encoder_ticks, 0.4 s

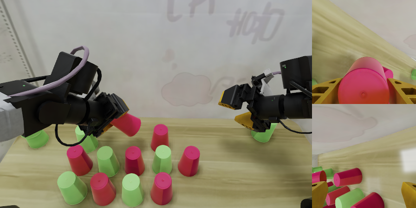R joints 11 60 37 -23 -25 41, 275 -184 152, 54 55 -64, -10 -71 -70, 82. L joints -30 65 44 -27 7 -60, 265 136 147, 51 -43 -75, 28 -74 61, 46. Camera -84 56 544, 70 -6 -71, -6 -100 2
2171,2732,2473,1784,1759,2512,82,1706,2791,2544,1737,2128,1367,46

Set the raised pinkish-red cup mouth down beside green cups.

2087,2796,2579,1617,1855,2275,82,1609,2921,2674,1579,1887,1336,35
